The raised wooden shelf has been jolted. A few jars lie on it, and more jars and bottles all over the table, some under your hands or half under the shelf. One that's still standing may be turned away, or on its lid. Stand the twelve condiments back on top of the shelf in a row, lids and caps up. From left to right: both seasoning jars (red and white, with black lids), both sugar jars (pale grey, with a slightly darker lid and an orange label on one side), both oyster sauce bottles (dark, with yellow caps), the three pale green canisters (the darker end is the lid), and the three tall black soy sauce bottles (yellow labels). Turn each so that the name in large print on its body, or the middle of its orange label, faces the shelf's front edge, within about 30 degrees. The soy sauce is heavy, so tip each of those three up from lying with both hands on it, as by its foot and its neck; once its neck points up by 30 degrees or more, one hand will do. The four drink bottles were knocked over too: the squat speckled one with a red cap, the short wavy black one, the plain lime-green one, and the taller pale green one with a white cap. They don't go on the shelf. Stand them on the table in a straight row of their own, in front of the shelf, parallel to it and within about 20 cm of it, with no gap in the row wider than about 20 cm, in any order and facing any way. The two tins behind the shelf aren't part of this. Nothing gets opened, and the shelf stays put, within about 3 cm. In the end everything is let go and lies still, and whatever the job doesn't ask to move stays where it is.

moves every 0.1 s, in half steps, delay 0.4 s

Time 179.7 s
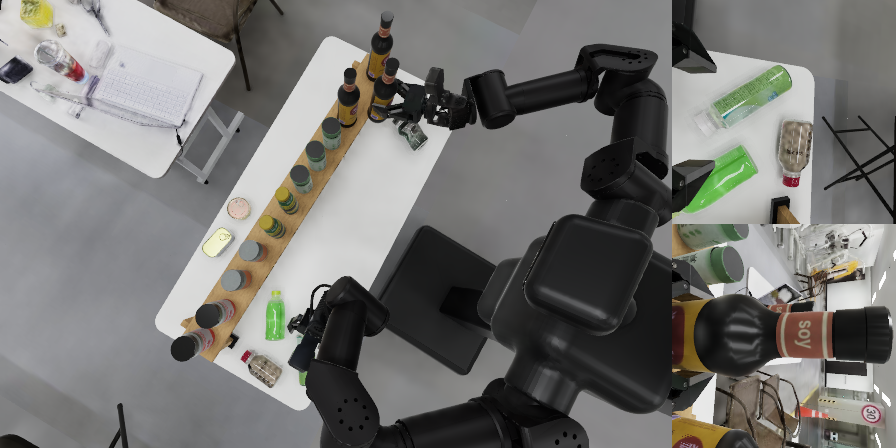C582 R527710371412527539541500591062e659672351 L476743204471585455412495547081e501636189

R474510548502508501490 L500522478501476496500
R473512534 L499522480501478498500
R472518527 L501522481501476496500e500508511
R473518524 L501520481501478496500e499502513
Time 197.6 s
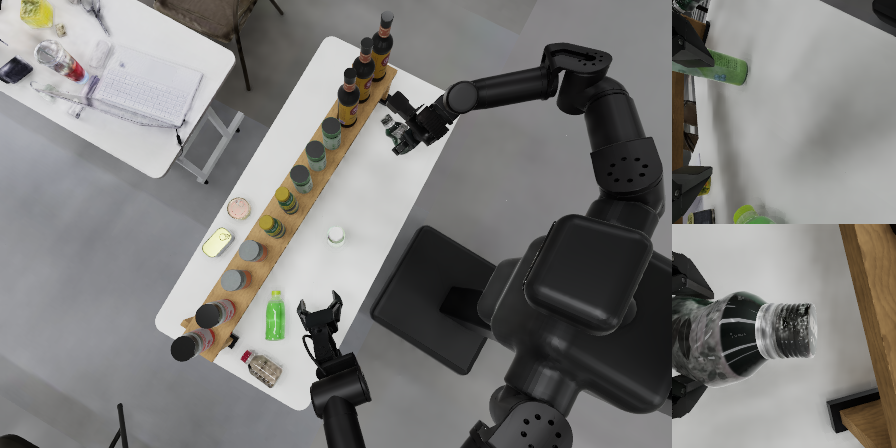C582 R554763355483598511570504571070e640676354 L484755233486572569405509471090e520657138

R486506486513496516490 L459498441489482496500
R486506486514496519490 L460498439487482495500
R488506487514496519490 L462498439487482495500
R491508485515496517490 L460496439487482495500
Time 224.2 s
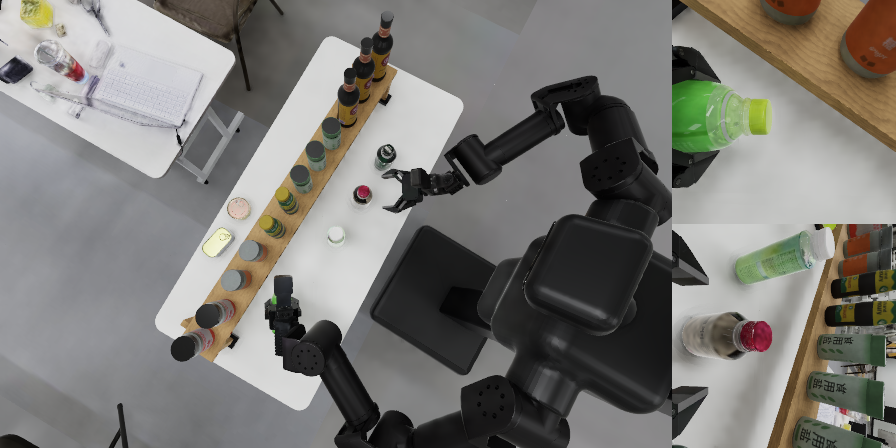C582 R533754312413550501500499600091e650687346 L457757230480593531598519506056e528697158

L533492526538500498490
L530492527538500498490
L530494523536500497490
L528494522538500498490
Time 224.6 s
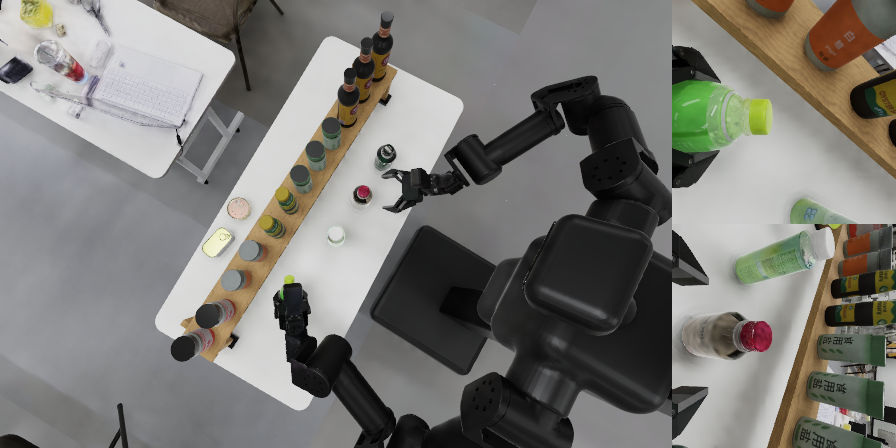C582 R533754312413550501500499600091e650687346 L464755237480581555598517510056e539703154

L528496522538500498490
L529498520536498497490
L525496519536498497490
L521496517538500498490
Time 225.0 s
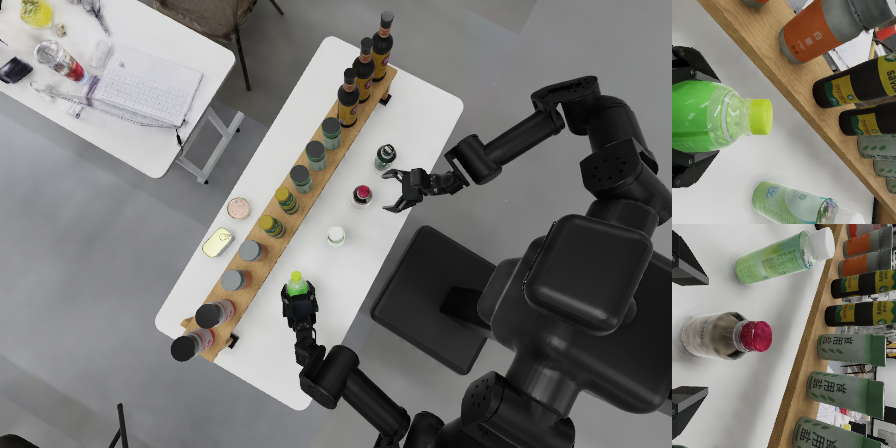C582 R533754312413550501500499600091e650687346 L469752243481563575598513513056e550708153

L517496516538500498490
L516498513538500496490
L514496512538500498490
L510496513535500499490
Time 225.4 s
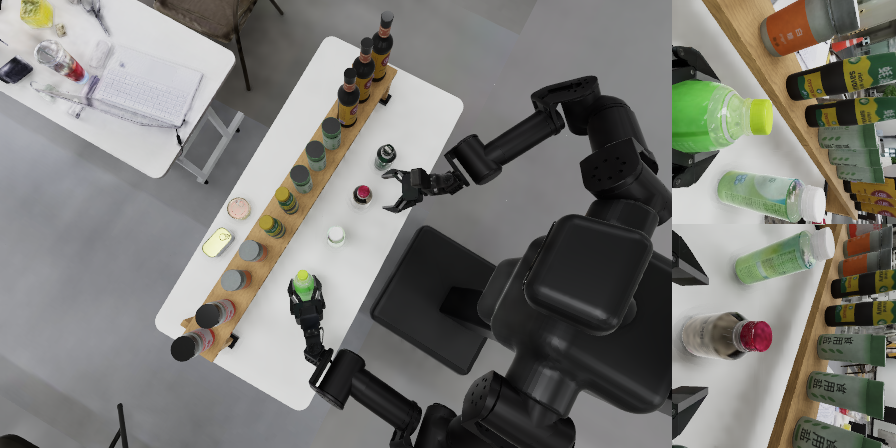C582 R533754312413550501500499600091e650687346 L474750248481541589598509517056e558713156

L510506513531500497490
L506516511525500497490
L503522508513500499490
L501518507506500500490
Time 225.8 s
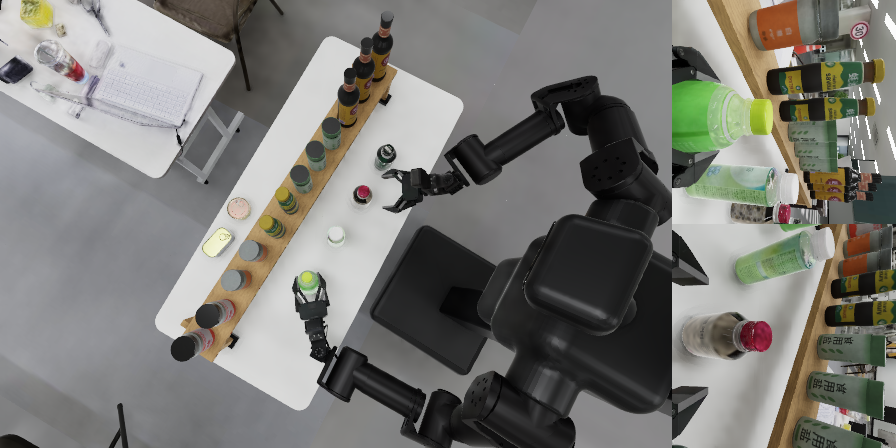C582 R533754312413550501500499600091e650687346 L477749250482516597598503517056e562717163

L502512505e483496500
L504512506e483494495
L504514501
L503512503504500500490
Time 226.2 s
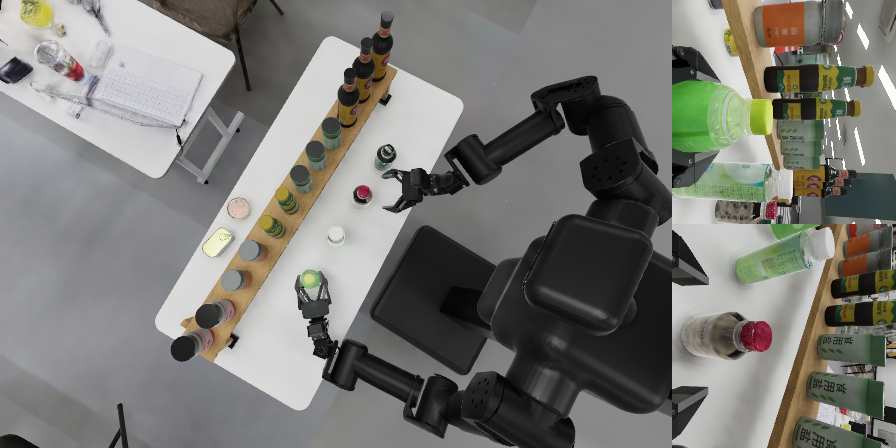C582 R533754312413550501500499600091e650687346 L478753251482503598598500518056e561719170

L503510503
L502504505
L503498503
L503498503
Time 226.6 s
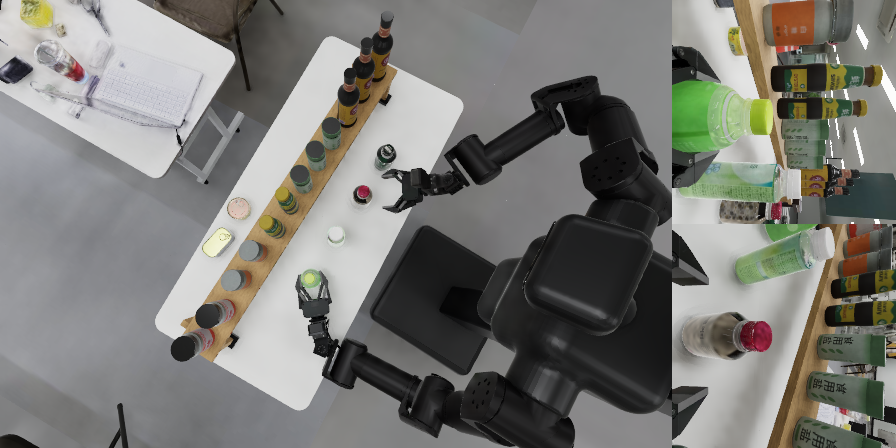C582 R533754312413550501500499600091e650687346 L478756251482502598598500518056e558718171

L503498503
L503496503
L503496503
L503498503
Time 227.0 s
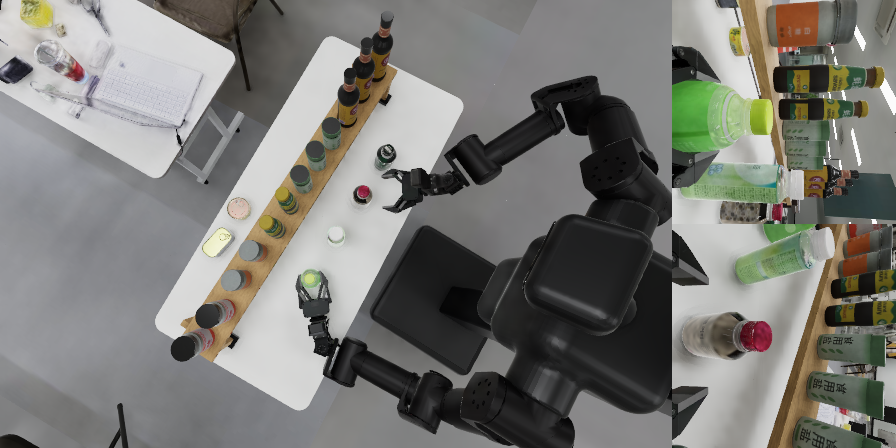C582 R533754312413550501500499600091e650687346 L478757251482501598598500518056e557719173

L503498503
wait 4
L498500499500500500533
L498498499501498498533
L499500497500498500525
L501506496498500499508
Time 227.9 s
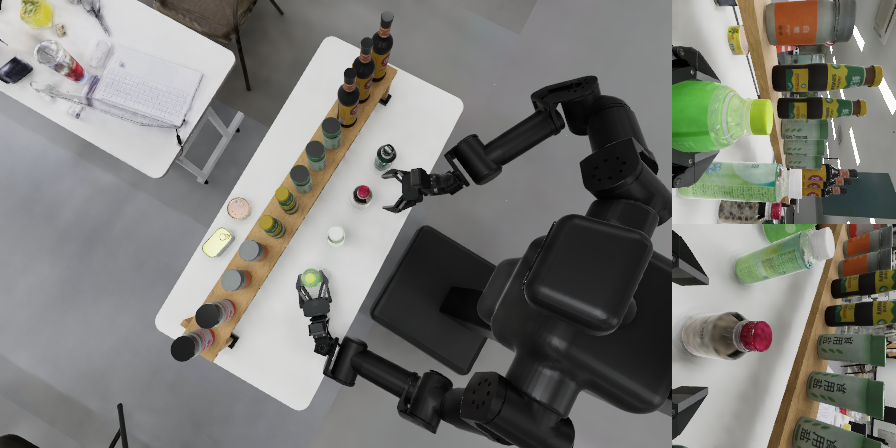C582 R533754312413550501500499600091e650687346 L479757252482500598598500518056e557719173

L503506488
L504504480e496494477
L506502457e502490462
L512502449
